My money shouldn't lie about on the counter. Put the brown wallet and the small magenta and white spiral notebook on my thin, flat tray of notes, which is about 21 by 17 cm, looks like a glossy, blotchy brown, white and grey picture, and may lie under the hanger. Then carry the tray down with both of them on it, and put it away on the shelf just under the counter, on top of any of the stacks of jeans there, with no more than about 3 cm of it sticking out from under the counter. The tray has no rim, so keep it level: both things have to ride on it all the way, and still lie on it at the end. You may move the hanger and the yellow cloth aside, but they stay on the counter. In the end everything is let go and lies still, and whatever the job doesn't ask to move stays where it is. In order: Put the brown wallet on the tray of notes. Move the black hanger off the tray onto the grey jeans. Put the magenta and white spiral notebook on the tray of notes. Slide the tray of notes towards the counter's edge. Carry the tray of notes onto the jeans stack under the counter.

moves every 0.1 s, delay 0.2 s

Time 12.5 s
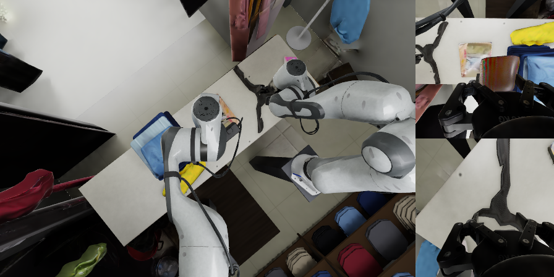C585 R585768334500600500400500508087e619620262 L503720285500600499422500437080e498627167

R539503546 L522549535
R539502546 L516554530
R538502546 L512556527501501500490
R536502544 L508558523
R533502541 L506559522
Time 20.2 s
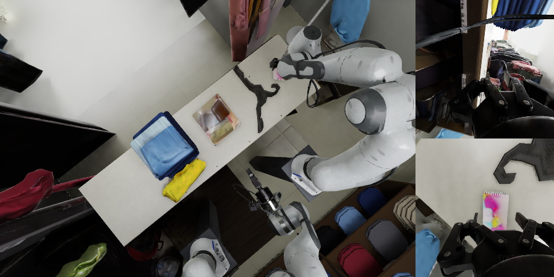C585 R602778368500600500400500502087e620633284 L552772231448508585488401502038e560653144

L500521508502499507500
L502509503
L502501501
hold
hold
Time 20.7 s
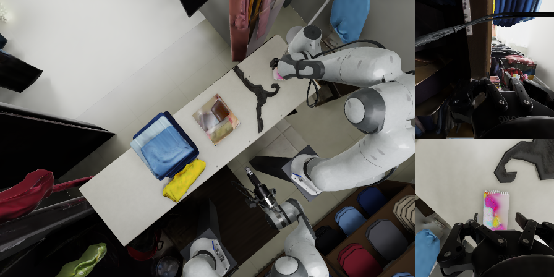C585 R601778368500600499400500502087e620634285 L552782233447500585500400500038e568667145

hold
R499507501
R498514503501501500500
R498518503
R499517502
R501508501500500499460
R501503502500500499460
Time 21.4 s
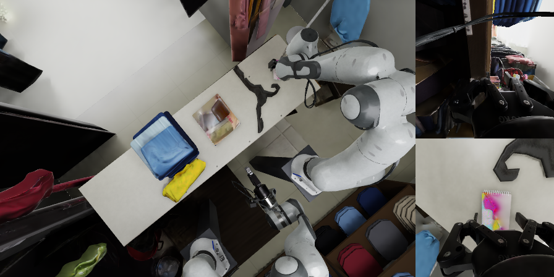C585 R601784369499600500400499503087e619636288 L552782233447500585500400500038e567667145

R500500501500500499460
R501500500500500500460
R500501499500499500460
R500501499501499500460
R500502499501500500460
